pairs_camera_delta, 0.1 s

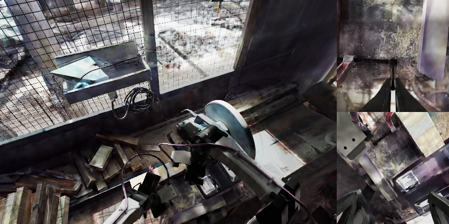R 95 242 714, -13 69 71, 21 -69 70, 90. L -13 405 787, 46 46 76, 45 62 -65, 5. Camera 908, -3 -70 -71

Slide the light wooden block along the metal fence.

R: position x=-25 y=+3 z=+33 rotation rx=+1.0 ry=-5.7 rz=-12.7 | L: position x=-3 y=+5 z=+1 rotation rx=+6.4 ry=+10.0 rz=-7.5 grip=-3
